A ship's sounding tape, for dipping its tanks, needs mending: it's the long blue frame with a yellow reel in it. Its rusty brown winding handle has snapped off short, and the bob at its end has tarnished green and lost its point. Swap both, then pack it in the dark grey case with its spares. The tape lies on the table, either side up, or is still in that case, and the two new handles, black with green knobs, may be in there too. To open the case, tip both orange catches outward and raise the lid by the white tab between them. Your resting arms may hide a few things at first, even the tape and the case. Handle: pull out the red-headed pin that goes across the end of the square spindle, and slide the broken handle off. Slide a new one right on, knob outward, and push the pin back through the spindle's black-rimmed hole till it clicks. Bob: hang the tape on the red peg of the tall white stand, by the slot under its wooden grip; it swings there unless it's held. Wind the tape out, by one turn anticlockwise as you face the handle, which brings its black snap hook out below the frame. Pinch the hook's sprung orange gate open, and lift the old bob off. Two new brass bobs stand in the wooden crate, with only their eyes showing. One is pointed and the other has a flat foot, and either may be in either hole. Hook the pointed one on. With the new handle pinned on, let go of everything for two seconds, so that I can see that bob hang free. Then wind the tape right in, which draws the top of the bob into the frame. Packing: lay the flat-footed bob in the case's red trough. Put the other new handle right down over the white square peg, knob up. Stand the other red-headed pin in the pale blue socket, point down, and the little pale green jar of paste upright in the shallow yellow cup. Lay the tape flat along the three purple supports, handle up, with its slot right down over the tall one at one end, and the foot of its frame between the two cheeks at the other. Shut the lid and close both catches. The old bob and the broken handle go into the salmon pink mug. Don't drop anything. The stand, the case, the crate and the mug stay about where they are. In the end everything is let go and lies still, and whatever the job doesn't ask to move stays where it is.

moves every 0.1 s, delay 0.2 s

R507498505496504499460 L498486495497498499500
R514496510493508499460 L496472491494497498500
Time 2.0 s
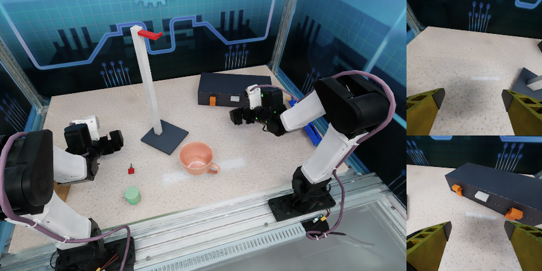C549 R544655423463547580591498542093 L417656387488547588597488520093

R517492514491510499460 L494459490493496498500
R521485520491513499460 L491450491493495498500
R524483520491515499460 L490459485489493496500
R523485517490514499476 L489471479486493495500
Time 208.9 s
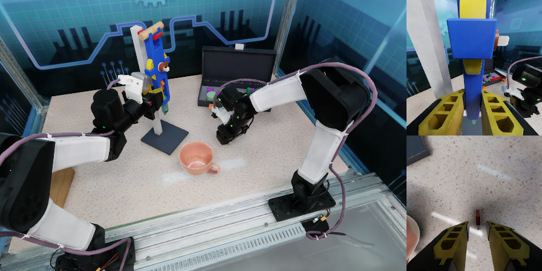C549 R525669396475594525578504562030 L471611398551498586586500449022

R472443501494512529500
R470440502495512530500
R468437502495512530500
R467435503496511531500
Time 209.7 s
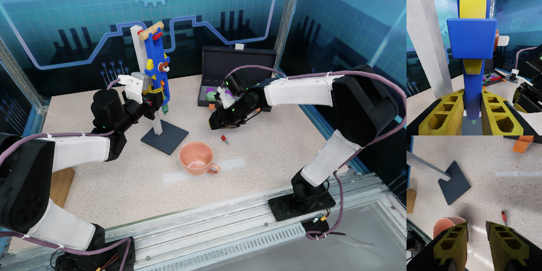C549 R514650393445580522580544542030 L471611398551498586586500449022

R466429502499510534500
R467431499498510534500
R469432498498509534500
R470432498498509534500
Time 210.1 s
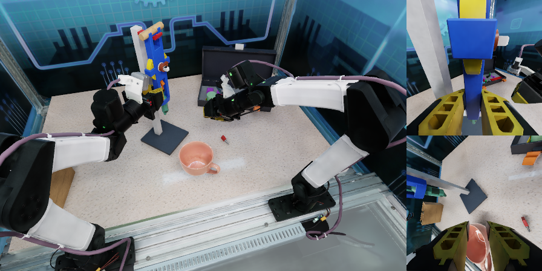C549 R507637394430566527571563530030 L471611398551498586586500449022

R470430498498509534500
R471428498498509534500
R473426499499510534500
R476425500499512534500
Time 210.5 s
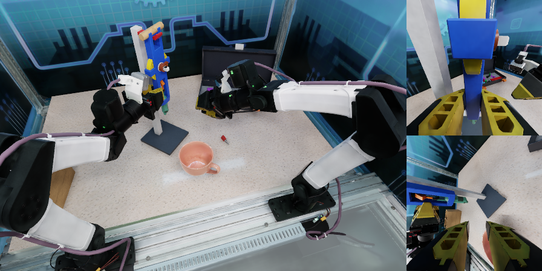C549 R500627393419550531557580519030 L471611398551498586586500449022

R478424501500513535500
R480423501499513535500
R482422501499513536500
R483421501499513536500
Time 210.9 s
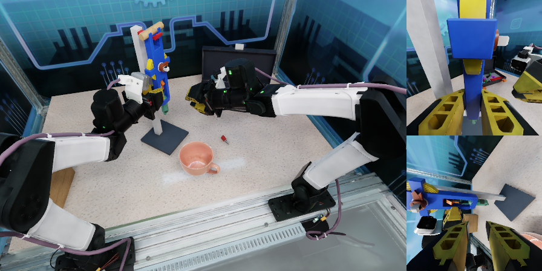C549 R492617391413534536539592509030 L471611398551498586586500449022

R484421501499513536500
R490434503500511529500
R496446506502508522500
R500454507503506517500
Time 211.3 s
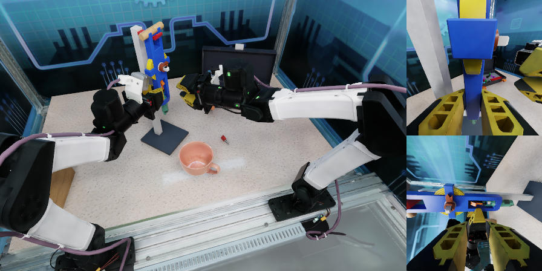C549 R487605390412515544518598502030 L471611398551498586586500449022

R500458505504503514500
R499460503504502513500
R499461501504501512500
R499464501504501511500
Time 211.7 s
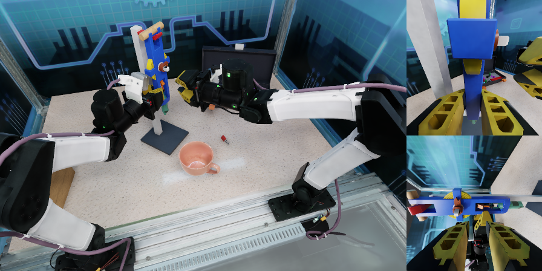C549 R486602391413510549511599500030 L471611398551498586586500449022

R499470500504500509500
R500482499503500505500
R500492498
R500498498
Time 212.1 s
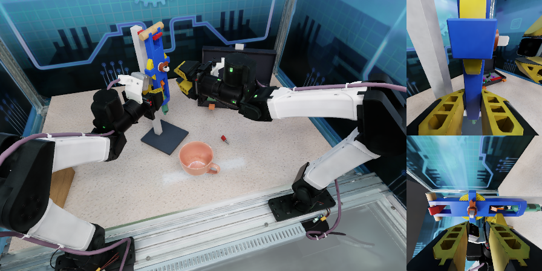C549 R486594392414501550503600503030 L471611398551498586586500449022

R500499498
hold
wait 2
R494499503500501500510
R488498506500501500510
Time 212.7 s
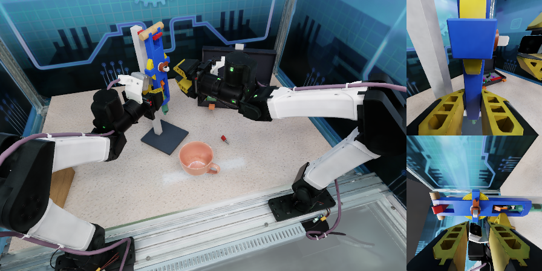C549 R486593391413500550502600503030 L471611398551498586586500449022

R483499508500502500505
R481506511
R485511509498502498500
R487510509
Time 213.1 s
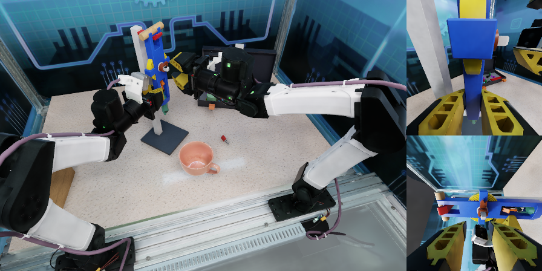C549 R483589392414497551499600505040 L471611398551498586586500449022

R489507508
R489507508
R491508506
R491509505
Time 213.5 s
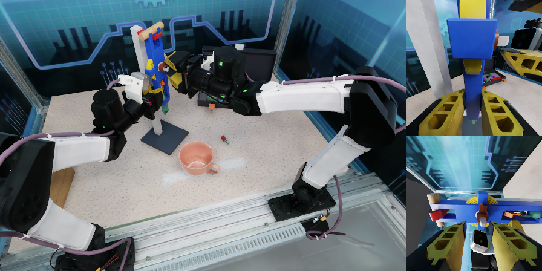C549 R479590395415498552500600504040 L471611398551498586586500449022

R490509506
R490509506
R492509505
R493509505
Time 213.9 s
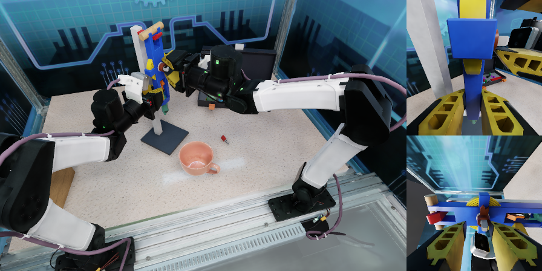C549 R478589395415498552500600504040 L471611398551498586586500449022

R493509504
R493509504
R493509504
R494509504
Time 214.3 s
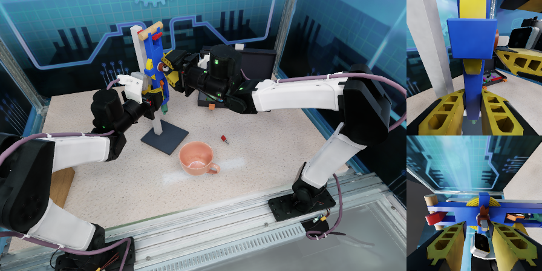C549 R477589396415498552500600504040 L471611398550498586586500450022

R495509504
R495509503 L502500499
R495509503 L502500499
R495509503
R495509503 L502500499
R495509503
R495509504
R495509503
R495509503
R495509503499500499495
R495509503499500499495
R495508503499500499492 L502500499
R496507503499500499492 L502500499
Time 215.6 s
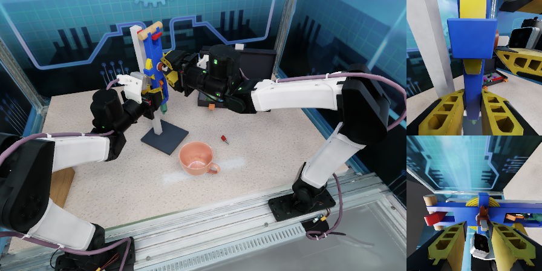C549 R477590396415498552500600504037 L470611398550498587587501450022

R496507503499500500492 L503501499
R497505502500500500492 L503501499
R497503502500500500492 L503501499
R497502502500500501492 L504501498
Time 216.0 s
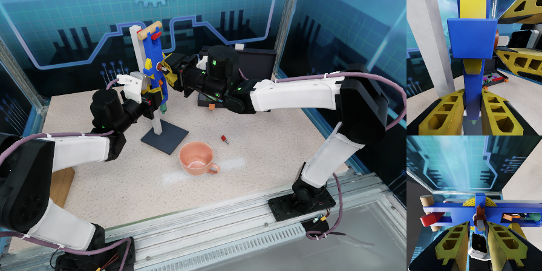C549 R476591396415500552502600503025 L470610398549498587587501451022

R497501502500500501492 L504501498
R497500501501500501492 L504501498
R497501501500500501493 L504501498
R497501501500500501494 L504501498
